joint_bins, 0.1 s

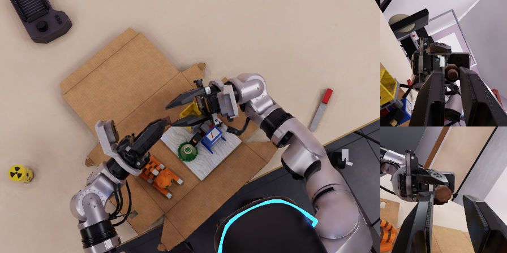R joints -54 -21 29 50 47 -48 76, 310 16 158, -2 97 24, 88 -10 47, 30. L joints -35 32 -2 15 -89 58 -41, 304 44 159, 32 -90 29, -45 13 88, 15. Camera 123 67 918, 20 -9 -98, -41 -91 0

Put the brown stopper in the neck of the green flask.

128 128 128 128 128 128 128 93 128 128 128 128 128 128 128 0
